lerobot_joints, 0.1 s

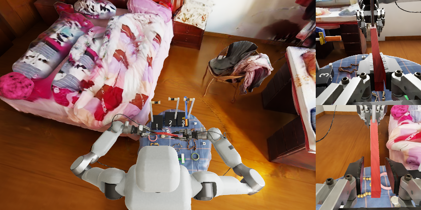R joints -50 26 1 101 48 2 -61, 375 -97 263, 9 95 -29, 100 -9 0, 32. L joints 33 -40 15 -92 -49 -5 68, 386 25 269, -9 -98 -16, -100 9 1, 10. Camera -100 -13 1442, 53 2 -84, 2 -100 -1
{"right_j1.pos": -50.2, "right_j2.pos": 25.8, "right_j3.pos": 0.9, "right_j4.pos": 101.5, "right_j5.pos": 48.1, "right_j6.pos": 2.3, "right_j7.pos": -60.8, "right_grip.pos": 32, "left_j1.pos": 33.4, "left_j2.pos": -39.6, "left_j3.pos": 14.6, "left_j4.pos": -91.5, "left_j5.pos": -48.6, "left_j6.pos": -4.5, "left_j7.pos": 67.7, "left_grip.pos": 10}

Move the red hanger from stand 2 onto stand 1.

{"right_j1.pos": -50.2, "right_j2.pos": 25.7, "right_j3.pos": 1.0, "right_j4.pos": 101.4, "right_j5.pos": 48.2, "right_j6.pos": 2.3, "right_j7.pos": -60.8, "right_grip.pos": 33, "left_j1.pos": 33.4, "left_j2.pos": -39.6, "left_j3.pos": 14.6, "left_j4.pos": -91.5, "left_j5.pos": -48.6, "left_j6.pos": -4.5, "left_j7.pos": 67.7, "left_grip.pos": 0}
